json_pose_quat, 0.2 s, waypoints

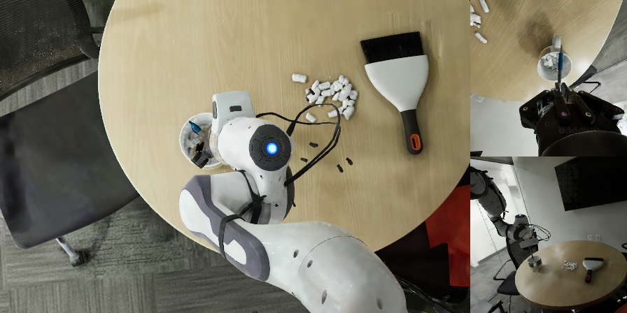R 615 154 176, 27 31 -91, -71 70 2, 14. Camera 366 109 1402, 16 -1 -99, -12 -99 -1
{"arm": {"position": [0.615, 0.154, 0.176], "rotation": [0.189, -0.376, 0.902, 0.092], "gripper": 0.014}}

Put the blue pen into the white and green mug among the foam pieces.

{"arm": {"position": [0.648, 0.187, 0.184], "rotation": [0.263, -0.419, 0.859, 0.132], "gripper": 0.000}}
